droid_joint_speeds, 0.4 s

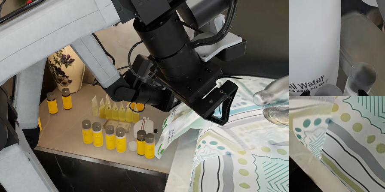R joints -12 76 99 -83 -7 -11, 276 -185 315, 51 2 -86, 3 -100 0, 98. L joints -2 107 45 31 -12 -10, 473 169 64, 85 18 -49, 24 -97 5, 35. Camera -34 -539 615, 42 74 -53, 87 -49 0

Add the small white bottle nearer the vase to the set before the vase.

[0.00, 0.00, 0.00, 0.00, 0.00, 0.00, 0.00, 0.00, 0.00, 0.00, 0.00, 0.00, 0.00, 0.64]
